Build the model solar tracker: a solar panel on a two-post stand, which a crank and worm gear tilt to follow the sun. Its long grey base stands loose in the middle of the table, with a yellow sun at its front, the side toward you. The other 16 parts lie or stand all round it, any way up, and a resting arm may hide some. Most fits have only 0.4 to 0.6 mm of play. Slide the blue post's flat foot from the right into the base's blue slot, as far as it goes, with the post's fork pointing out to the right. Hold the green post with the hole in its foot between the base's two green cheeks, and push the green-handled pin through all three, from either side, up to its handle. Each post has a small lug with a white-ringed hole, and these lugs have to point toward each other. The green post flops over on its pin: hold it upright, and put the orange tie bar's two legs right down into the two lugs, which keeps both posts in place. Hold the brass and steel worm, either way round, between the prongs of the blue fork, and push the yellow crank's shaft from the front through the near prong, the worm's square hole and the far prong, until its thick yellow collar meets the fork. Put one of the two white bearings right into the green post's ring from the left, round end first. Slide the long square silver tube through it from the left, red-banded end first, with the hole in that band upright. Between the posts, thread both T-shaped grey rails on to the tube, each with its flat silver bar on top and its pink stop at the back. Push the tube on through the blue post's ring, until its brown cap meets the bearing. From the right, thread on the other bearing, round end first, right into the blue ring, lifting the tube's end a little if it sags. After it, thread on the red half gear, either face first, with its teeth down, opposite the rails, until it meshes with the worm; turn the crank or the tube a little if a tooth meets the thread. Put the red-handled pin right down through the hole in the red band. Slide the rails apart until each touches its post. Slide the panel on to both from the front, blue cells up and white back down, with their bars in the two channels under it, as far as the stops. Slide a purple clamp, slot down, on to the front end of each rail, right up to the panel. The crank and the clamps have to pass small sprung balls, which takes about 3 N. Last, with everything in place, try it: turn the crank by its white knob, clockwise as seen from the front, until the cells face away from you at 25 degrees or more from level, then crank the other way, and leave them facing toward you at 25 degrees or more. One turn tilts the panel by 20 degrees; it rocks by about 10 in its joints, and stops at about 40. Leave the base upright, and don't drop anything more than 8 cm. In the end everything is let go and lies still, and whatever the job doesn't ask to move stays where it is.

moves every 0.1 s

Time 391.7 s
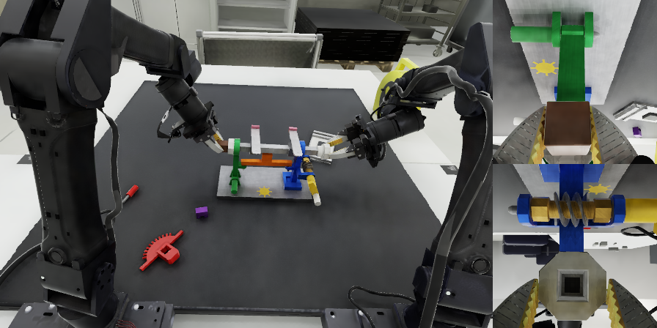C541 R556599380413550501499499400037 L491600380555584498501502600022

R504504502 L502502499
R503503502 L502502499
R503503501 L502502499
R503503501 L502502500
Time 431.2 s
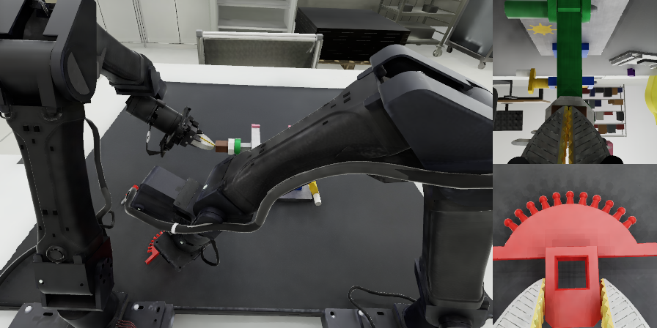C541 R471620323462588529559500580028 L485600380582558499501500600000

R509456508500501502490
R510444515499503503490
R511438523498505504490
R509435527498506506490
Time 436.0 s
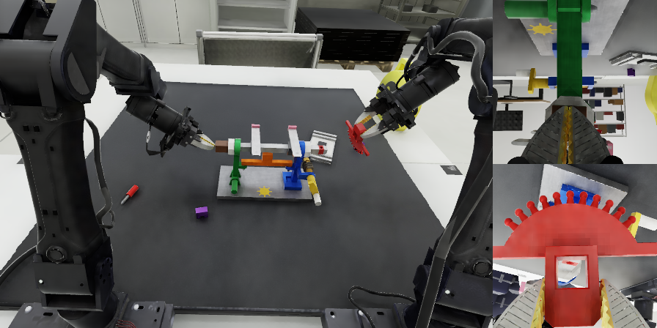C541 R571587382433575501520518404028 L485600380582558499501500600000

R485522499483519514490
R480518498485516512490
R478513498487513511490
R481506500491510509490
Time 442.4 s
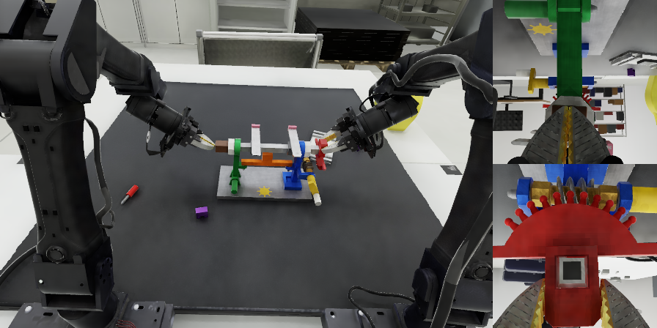C541 R551596380422563503499504400028 L485600380582558499501500600000

R492500500
R492500500
R493500500
R494500500
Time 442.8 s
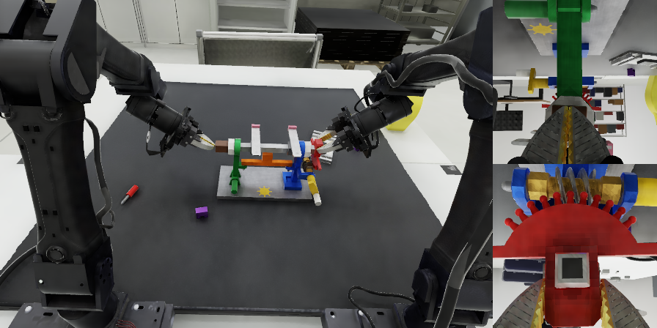C541 R548596380422563503499503400028 L485600380582558499501500600000

R495500500
R496500499498501500490
R496501499
R496501500497501500490
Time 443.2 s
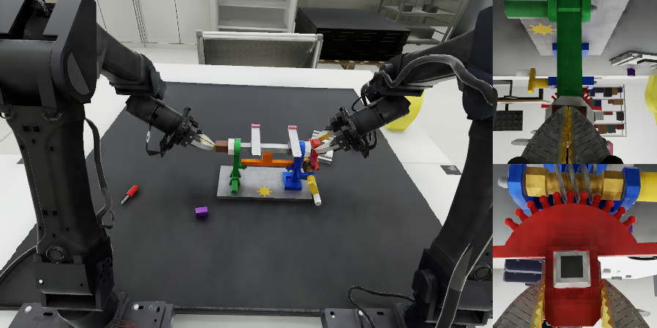C541 R547596380422563503498503400028 L485600380582558499501500600000

R496500500497500500490
R496500500497500500490
R497500501
R498500502
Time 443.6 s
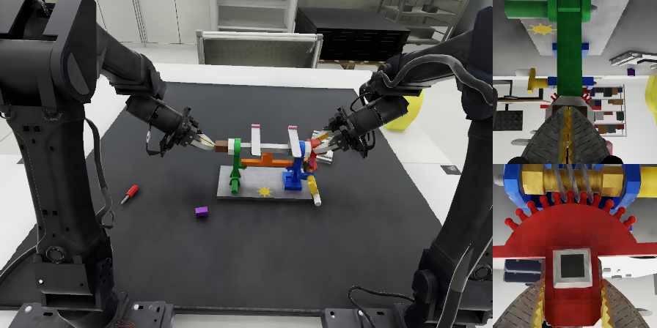C541 R546596380422563503498502400028 L485600380582558499501500600000

R498501502
R499501502
R499501502
R500500502
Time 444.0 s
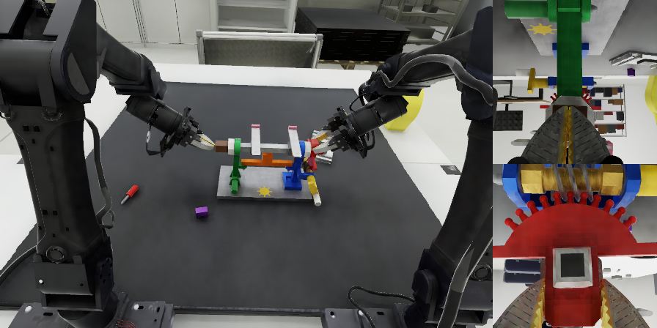C541 R546596380422563502498501400028 L485600380582558499501500600000

R500501502
R500501502
R500501502
hold
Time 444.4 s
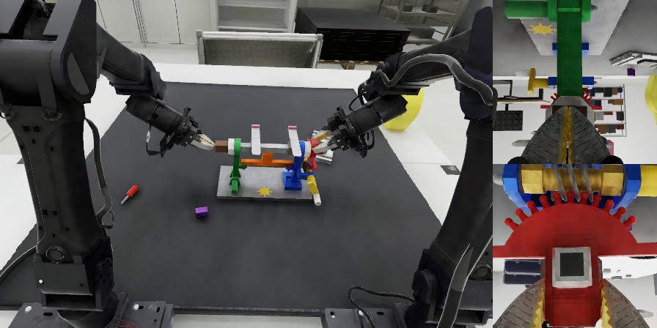C541 R546596380422563502498500400028 L485600380582558499501500600000

hold
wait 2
R500500499500500500527 L491498500
R500500498501500500527 L482496500
R500500498501500500521 L477499504504503503500
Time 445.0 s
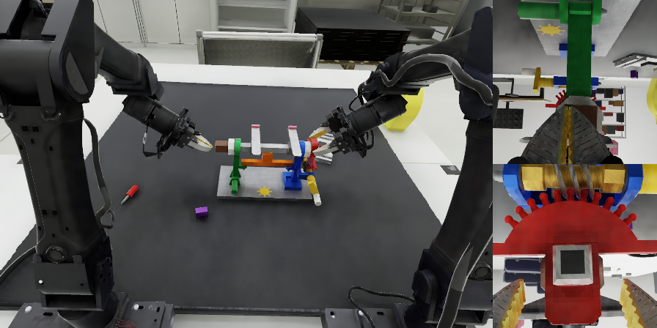C541 R545596380422562502498500400053 L482599379582558498501503600000

R501501497 L475502510510507506500
R501501497 L477511510513512510514
R502502497 L476520509513515513508
R509498498 L475523507513518515515
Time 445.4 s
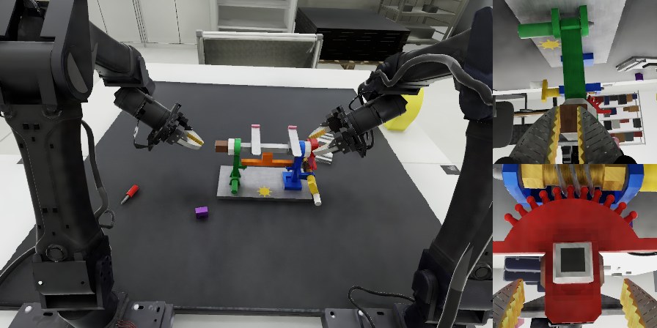C541 R545596380421562502498500400053 L477599380577563496511493599011

R516494498 L474523507514519516510
R523491500 L474522506514521516516
R529489506504501498500 L474522505513521516511
R531492506504501498500 L473523504511522515516
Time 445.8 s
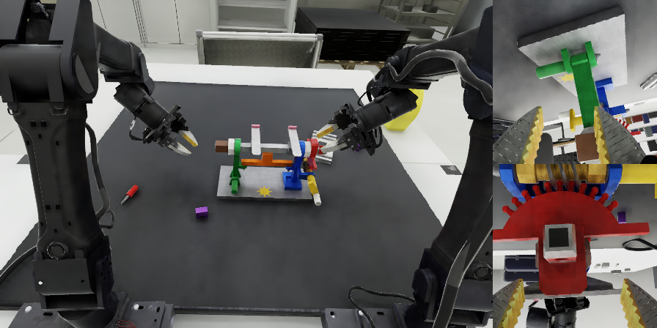C541 R549593379421562500498498400053 L472603381568573491529484594029

R531495505504500498500 L472522503510523515511
R532499504503499497500 L472521503509524514505
R532501503503499497500 L472520503509524514500
R533502502503499497500 L472520502508525514500
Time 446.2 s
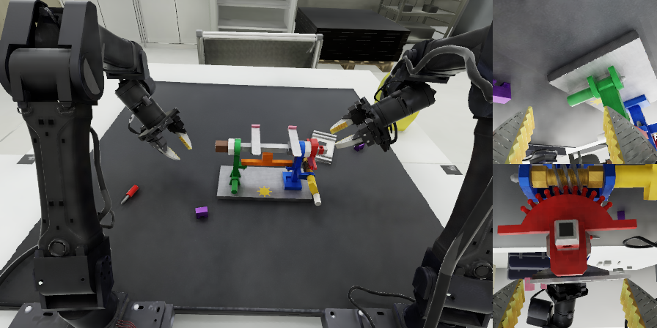C541 R557589379421561502496498400053 L465607382555582484553480582040

R533502501503498497500 L472519501507525513500
R525504501503498497500 L472519501506526513500
R516506502503498497500 L472518500505526512500
R510506501502498497500 L471517500504527512500
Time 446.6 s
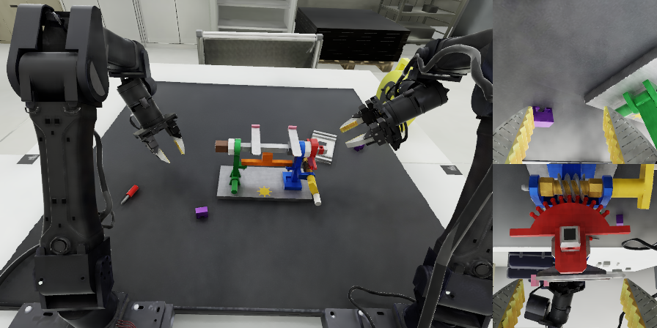C541 R563588379421561502497500400053 L459610381542588478573482566040

R509506500 L471516499503527511500
R509506500 L471516499502527511500
R509506500 L471515499501528511500
R508505500 L471514499500528510500
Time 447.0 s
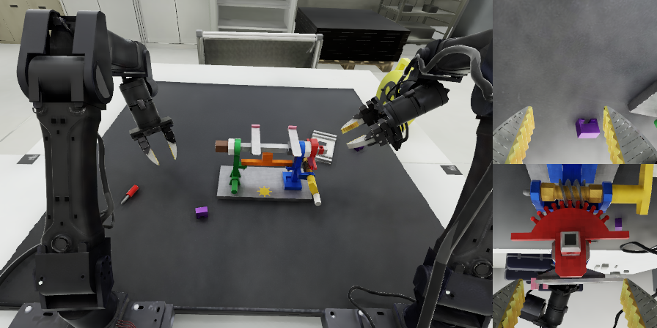C541 R564589379422562502498501400053 L453613380529591471588487546040

R505503500 L471513499500528510500
R502501500 L471513498499528509500
L471512498498529509500
L471512498496529509500
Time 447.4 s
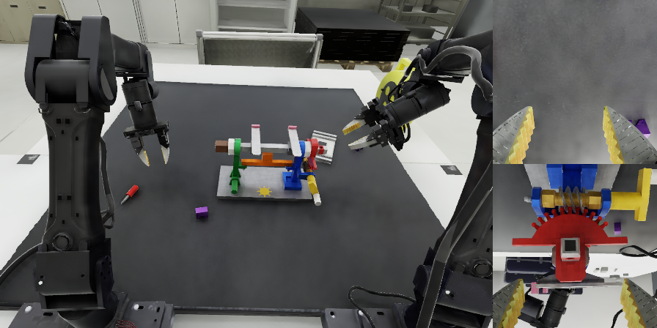C541 R565590379423563502498501400053 L448614380517593466596491525040

L471511497496529509500
L471511497495529508500
L472509496494529507500
L473510496493527506500
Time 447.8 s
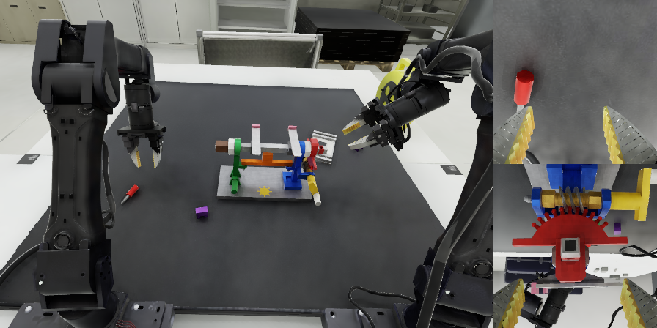C541 R565590379423563502498501400053 L441616378501592460600497497040

L476509495492524506500
L479508496493521506500
L482508496494516505500
L484508495495513504500
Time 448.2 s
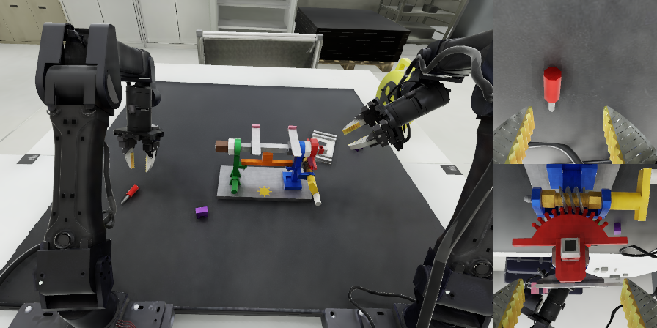C541 R565590379423563502498501400053 L436617377492590457598499480040

L486510493494510503500
L488511491493509503500
L489511490493508503500
L491511491494506503500
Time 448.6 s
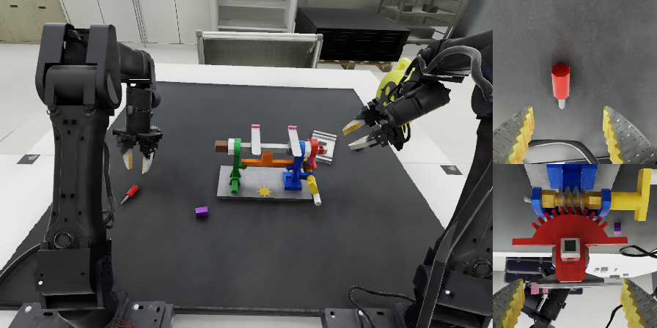C541 R565590379423563502498501400053 L435617376489589456597499474040

L492510493495504503500
L492509495496503503500
L493509496496503503500
L493509496496503503500
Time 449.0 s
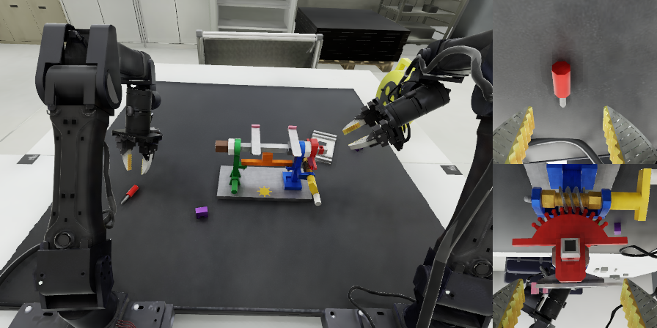C541 R565590379423563502498501400053 L435618375488588455596499473040

L493509496496503503500
L494508496497502502500
L496505497
L497502500
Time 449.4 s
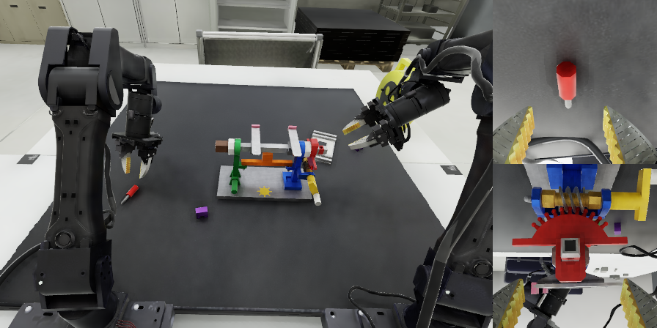C541 R565590379423563502498501400053 L433619374485587452596500471040

L498501501
hold
hold
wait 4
L501508500
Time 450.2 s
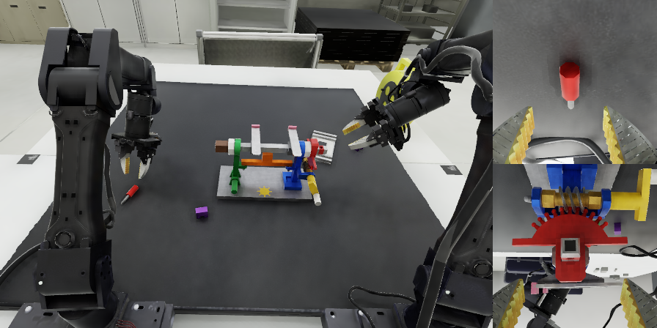C541 R565590379423563502498501400053 L433620374485587452596500471040

L501514499500500500500
L501516495
L500515491497500500500
L500512491
